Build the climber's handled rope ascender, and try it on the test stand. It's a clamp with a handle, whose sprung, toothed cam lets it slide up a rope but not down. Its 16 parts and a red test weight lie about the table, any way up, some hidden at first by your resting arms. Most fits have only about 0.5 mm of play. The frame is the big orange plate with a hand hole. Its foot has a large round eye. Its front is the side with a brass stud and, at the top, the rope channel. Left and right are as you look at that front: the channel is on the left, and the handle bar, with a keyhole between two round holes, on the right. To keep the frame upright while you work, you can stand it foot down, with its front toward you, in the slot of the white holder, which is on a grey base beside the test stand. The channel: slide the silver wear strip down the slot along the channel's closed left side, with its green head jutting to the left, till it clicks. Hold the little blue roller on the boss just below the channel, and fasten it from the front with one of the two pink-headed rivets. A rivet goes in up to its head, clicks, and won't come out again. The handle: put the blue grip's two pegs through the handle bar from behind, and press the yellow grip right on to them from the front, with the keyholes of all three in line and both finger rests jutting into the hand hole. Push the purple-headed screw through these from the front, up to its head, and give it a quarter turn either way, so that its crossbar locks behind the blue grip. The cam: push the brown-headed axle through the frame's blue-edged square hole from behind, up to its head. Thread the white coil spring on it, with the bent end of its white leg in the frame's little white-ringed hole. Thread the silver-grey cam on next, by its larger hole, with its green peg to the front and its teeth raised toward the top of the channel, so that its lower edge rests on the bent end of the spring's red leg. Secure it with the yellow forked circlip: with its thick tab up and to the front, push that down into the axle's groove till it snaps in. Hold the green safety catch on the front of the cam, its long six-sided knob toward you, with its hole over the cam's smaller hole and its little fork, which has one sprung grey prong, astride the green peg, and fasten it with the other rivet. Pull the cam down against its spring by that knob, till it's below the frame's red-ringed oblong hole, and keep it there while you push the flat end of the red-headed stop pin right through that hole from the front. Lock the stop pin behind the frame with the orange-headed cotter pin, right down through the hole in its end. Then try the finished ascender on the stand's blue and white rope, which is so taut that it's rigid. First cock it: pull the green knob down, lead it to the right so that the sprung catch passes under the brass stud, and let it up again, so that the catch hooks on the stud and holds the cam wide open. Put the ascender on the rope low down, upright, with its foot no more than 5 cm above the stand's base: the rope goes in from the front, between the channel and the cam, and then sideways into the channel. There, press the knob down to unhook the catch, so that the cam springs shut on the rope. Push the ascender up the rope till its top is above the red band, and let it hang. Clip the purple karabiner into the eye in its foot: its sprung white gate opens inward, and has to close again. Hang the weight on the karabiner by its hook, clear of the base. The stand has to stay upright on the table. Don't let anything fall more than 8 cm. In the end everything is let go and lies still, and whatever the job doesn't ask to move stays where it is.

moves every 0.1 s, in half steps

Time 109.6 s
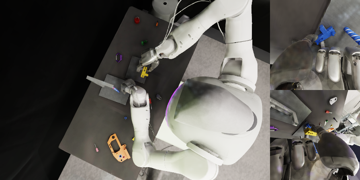C584 R519734312486593467594502466021e601637355 L493765288485599493427494569019e515708188

L500504500
L500504500
L500500500
hold
L500498500
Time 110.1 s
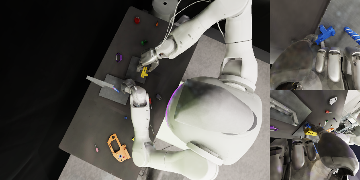C584 R519734312486593467594502466021e601637355 L493765288485599493427493569019e516708188

hold
hold
hold
L500500500500500500519
L500500500500500500519
L500500500500500500514
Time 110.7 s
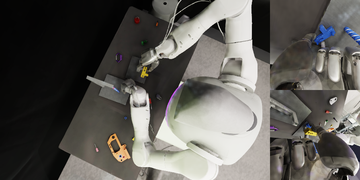C584 R519734312486593467594502466021e601637355 L493765288485599493427494569032e515708188

hold
hold
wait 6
L502480500
L506460503
L504450503
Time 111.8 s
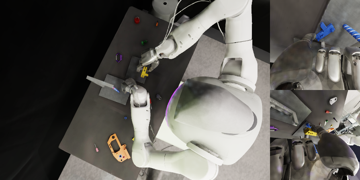C584 R519734312486593467594502466021e601637355 L494759289485599493428494569033e515707188

L504448503
L500432500
L498420500
L498454500
L500490500e506508501
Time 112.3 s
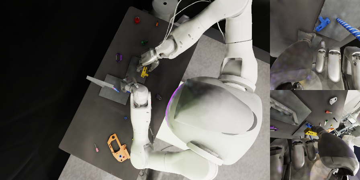C584 R519734312486593467594502466021e601637355 L495745289485599493428494569033e513705187

Le508510499
hold
hold
hold
L502502498500500498500e503504496
L513506492503498490500e511512489
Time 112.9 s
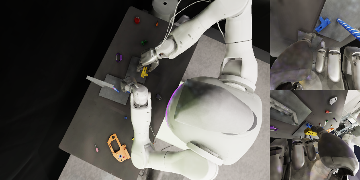C584 R519734312486593467594502466021e601637355 L495745289485599493427494569033e514706187

L528514484506496483500e523522479
L540520475507494475500e534530470
L545520466508494469500e545536464
L548520456509492465500e556538455
L549520446509488463500e563536450
